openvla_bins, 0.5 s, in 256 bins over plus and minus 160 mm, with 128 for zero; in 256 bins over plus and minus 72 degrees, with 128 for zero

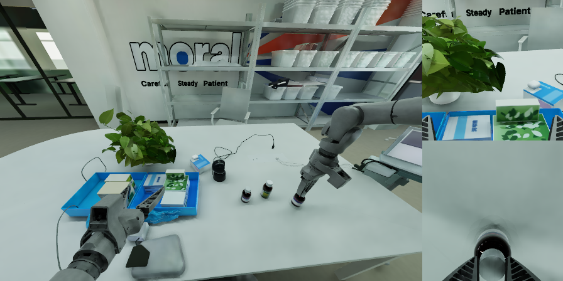R 448 252 630, -1 83 55, -93 19 -31, 27. L -247 185 488, -2 -25 97, 100 3 3, 119. Base. Camera 658, 1 -83 -55

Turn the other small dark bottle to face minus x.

131 123 136 128 98 107 31 128 128 128 128 128 128 253 128 128 128
